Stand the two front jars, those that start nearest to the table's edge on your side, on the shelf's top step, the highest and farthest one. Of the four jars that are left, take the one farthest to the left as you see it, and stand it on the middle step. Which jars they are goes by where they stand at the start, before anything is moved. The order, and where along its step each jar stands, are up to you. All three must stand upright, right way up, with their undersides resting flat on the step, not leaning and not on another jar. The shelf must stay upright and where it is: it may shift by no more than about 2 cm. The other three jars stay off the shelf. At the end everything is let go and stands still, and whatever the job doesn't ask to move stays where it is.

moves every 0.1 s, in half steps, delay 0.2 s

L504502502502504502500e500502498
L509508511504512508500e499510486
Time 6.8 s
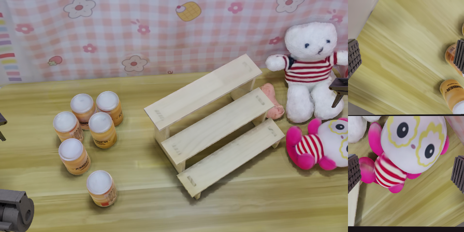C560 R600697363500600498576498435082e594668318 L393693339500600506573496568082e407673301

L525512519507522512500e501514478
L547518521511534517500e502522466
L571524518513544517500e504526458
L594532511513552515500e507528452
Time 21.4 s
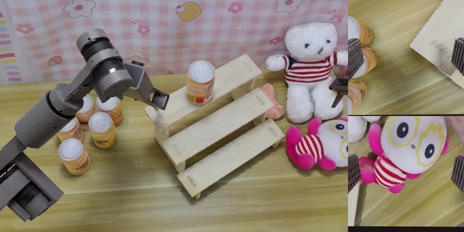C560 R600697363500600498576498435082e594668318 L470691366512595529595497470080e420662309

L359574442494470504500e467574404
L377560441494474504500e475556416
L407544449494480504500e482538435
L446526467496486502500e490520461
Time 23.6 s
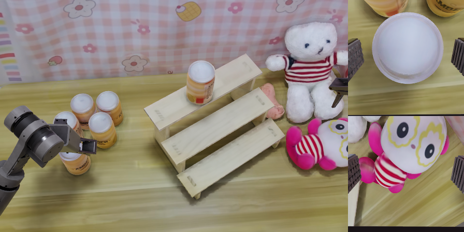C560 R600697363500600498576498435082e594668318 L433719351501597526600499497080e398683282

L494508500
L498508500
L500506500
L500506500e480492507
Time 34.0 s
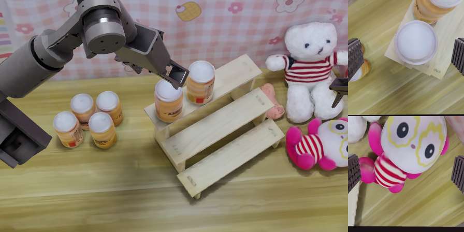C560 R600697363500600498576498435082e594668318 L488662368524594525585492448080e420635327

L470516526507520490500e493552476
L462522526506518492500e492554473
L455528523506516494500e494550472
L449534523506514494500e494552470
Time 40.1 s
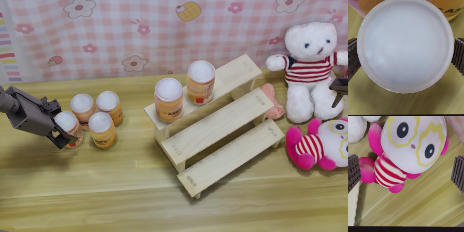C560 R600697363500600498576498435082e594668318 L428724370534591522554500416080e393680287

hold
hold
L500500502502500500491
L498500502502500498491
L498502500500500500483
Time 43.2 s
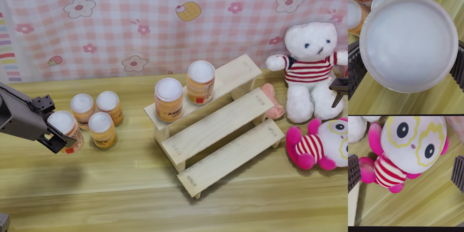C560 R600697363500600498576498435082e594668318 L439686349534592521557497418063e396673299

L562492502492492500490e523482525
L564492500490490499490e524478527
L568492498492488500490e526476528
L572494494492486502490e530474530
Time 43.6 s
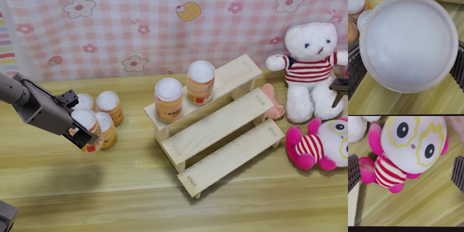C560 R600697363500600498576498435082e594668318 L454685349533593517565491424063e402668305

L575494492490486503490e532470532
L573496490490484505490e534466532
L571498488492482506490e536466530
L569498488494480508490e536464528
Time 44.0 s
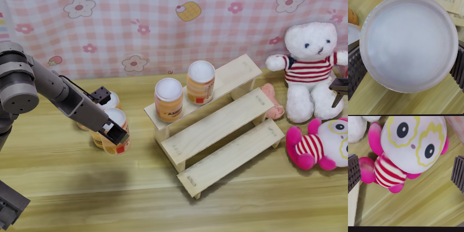C560 R600697363500600498576498435082e594668318 L470684347529595514575487435063e409662311

L565500486494478508490e538460528
L563502486496476508490e539460526
L557506487497474510490e541458524
L551508487497474512490e541458522
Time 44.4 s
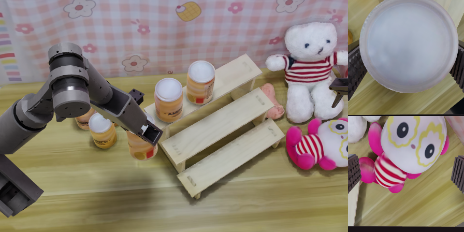C560 R600697363500600498576498435082e594668318 L483684344522597514585488449063e416655316

L547510489499472510490e541456520
L543510492503470510490e539458518
L534510494503470510490e539456516
L530510498506468508490e537458512
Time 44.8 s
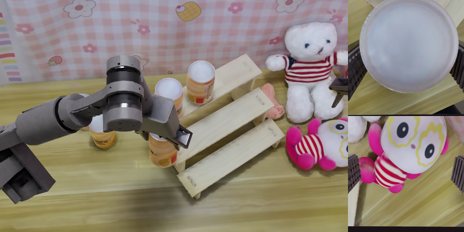C560 R600697363500600498576498435082e594668318 L494687342510598517596495473063e425645321

L526510501508468508490e537458510
L520510505510468509490e536458508
L516508509512468507490e534462506
L513508511512470505490e532464504
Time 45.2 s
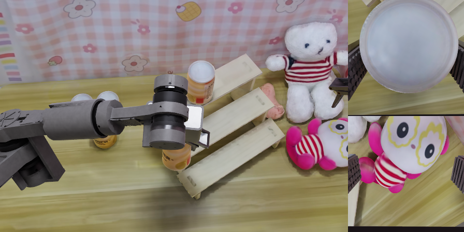C560 R600697363500600498576498435082e594668318 L499689342500597523600501496063e432637323

L509506513512472505490e530466504
L507504514512472505490e528468502
L505504516512474503490e526470499
L505502516512478501490e520474499
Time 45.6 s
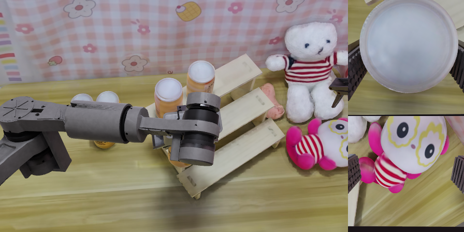C560 R600697363500600498576498435082e594668318 L501691344491595530598503519063e438630324

L503500514512480501490e518478499
L501498512510484501490e516480499
L501498510508488500490e512486499
L501498510506492500490e510490499
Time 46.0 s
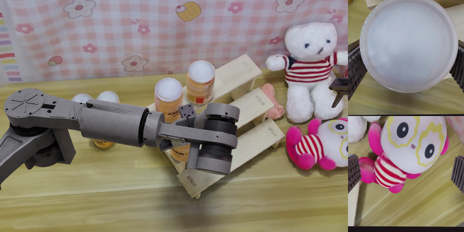C560 R600697363500600498576498435082e594668318 L502691347485592536593501536063e442625324

L502500504e506494500
Le502498500
hold
hold
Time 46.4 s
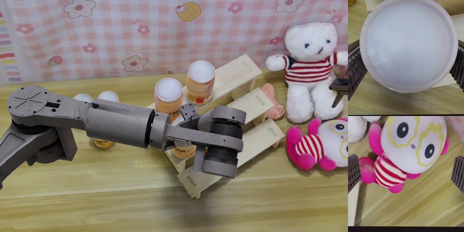C560 R600697363500600498576498435082e594668318 L502691348484591537592500538063e443624324

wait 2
L498504504
L496510508
L496510508
L496508506500498500490e498478508
L498508504e498472508
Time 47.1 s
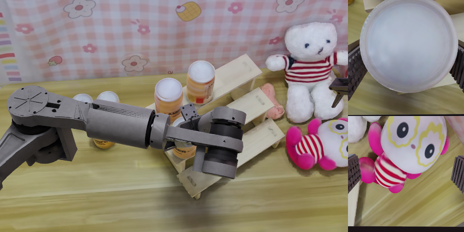C560 R600697363500600498576498435082e594668318 L502692348485591537592500538063e443623324

L496506508
L498506504
L498506504
L498506504e500482504
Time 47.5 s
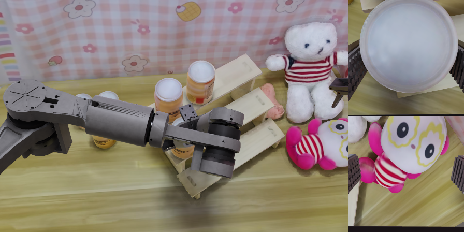C560 R600697363500600498576498435082e594668318 L502694349484591537592500538063e443620325

L498506504e500476506
L498502506
L498502502
L498504500
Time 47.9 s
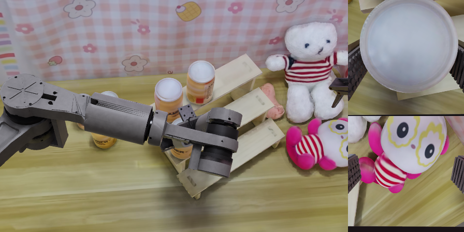C560 R600697363500600498576498435082e594668318 L502695350484591537592500538063e442619325

L500506500
L500506500e504480502
L500504500e502476504
L496502504
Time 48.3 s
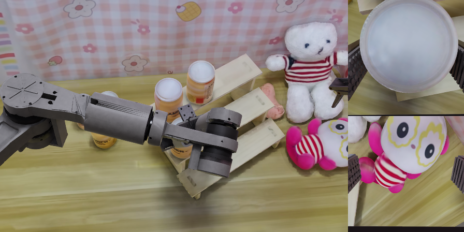C560 R600697363500600498576498435082e594668318 L501697350484592537592500538063e442617326

L500504502
L500504502
L498506500
L498506500e504484502
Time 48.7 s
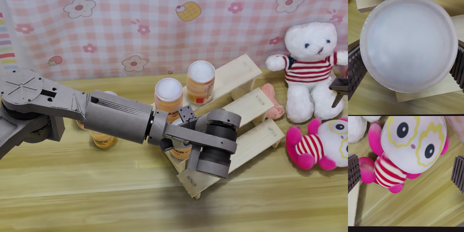C560 R600697363500600498576498435082e594668318 L501696350484591537592500538063e443615326

Le504480502
L500500500
L500500500
hold
hold
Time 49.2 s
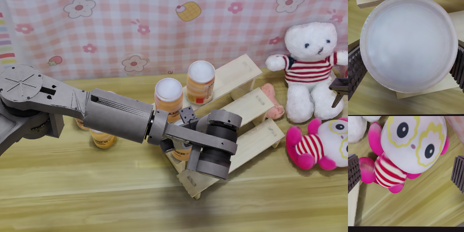C560 R600697363500600498576498435082e594668318 L502696349485592537592500538063e443614326

hold
L500500502
L498498506
L498498506
L500498504
Le500482504
L500500504e500478504
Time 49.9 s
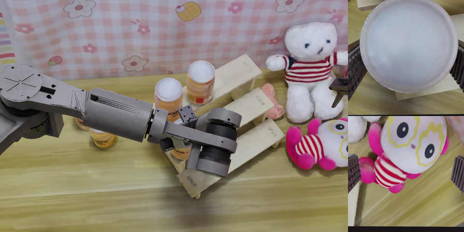C560 R600697363500600498576498435082e594668318 L502696350485592537592500539063e443613326

L498498508
L498500506
L498500504
L500500502
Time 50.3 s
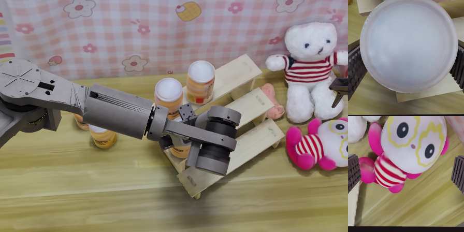C560 R600697363500600498576498435082e594668318 L501696351484592537592500539063e443611327

L500502502
L500504502e500486502
L500504500e502484502
L498502502
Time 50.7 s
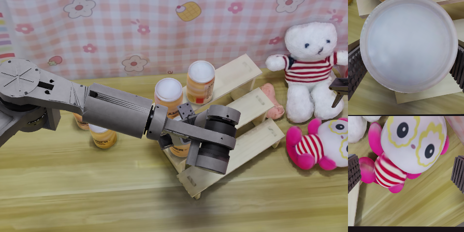C560 R600697363500600498576498435082e594668318 L501696351484592537592500538063e443610327

L500502502
L500504502
L500502500
hold
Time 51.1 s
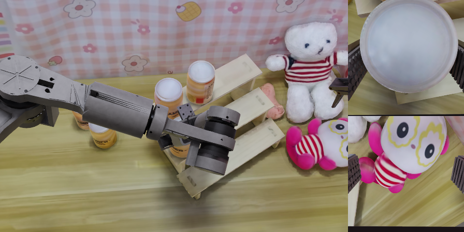C560 R600697363500600498576498435082e594668318 L501697351484591537592500538063e443609327

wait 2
L500500500500502500518
L500498500500502500518
L500498500500500500516
L500498500500500500506
hold
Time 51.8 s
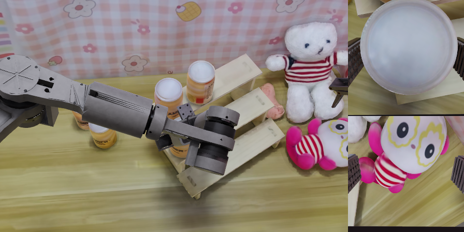C560 R600697363500600498576498435082e594668318 L501697351484591537592500538079e443609327

hold
L502482496e500496500
L505432486e500486502
L503378474e500474502
L500346468e502468502
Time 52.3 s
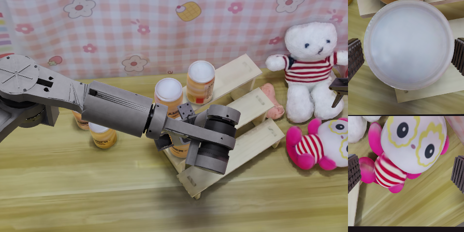C560 R600697363500600498576498435082e594668318 L501687349484591537592501539079e443607327

L490344469e502468502
L483364475e502474502
L487414483e500484500
L496470494e500494500
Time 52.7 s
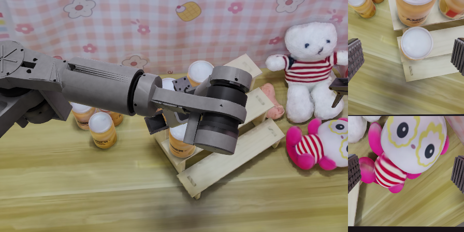C560 R600697363500600498576498435082e594668318 L497658345484591537592500539079e443602328

L500494498
hold
hold
hold
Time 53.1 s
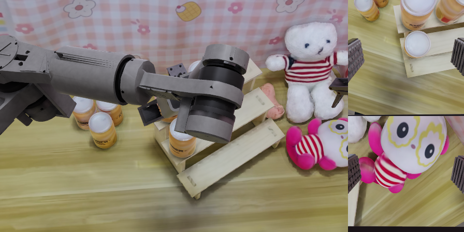C560 R600697363500600498576498435082e594668318 L497654344485592537592499538079e443600328

hold
hold
hold
hold
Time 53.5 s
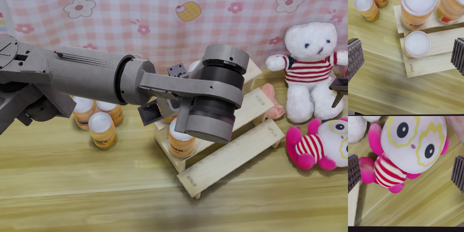C560 R600697363500600498576498435082e594668318 L497654344485591537592499538079e443600328

hold
hold
hold
hold
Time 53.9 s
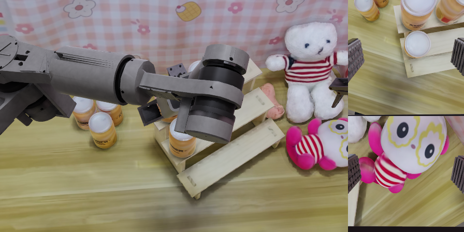C560 R600697363500600498576498435082e594668318 L497654344485591537592499538079e443600328

hold
hold
hold
hold
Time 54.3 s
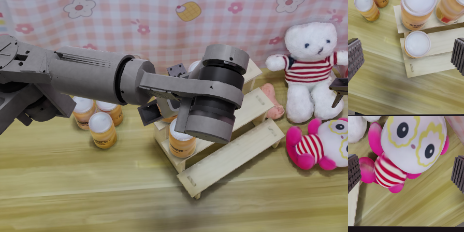C560 R600697363500600498576498435082e594668318 L497654344485591537592499538079e443600328

done
